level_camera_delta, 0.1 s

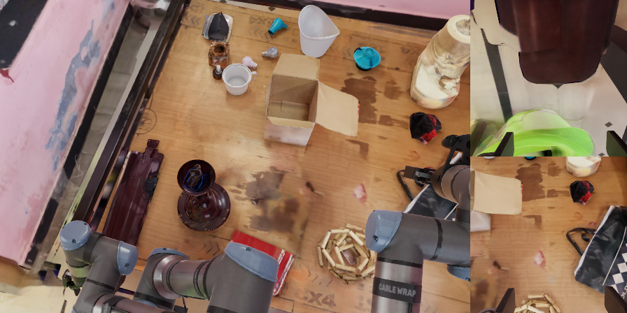R 463 890 372, 12 88 46, 97 0 -25, 87. L -428 1283 146, -9 92 -38, 98 1 -21, 87. Camera 1363, 0 90 43, 100 0 0

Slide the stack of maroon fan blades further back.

R500500500500500500501 L503506490498500499500
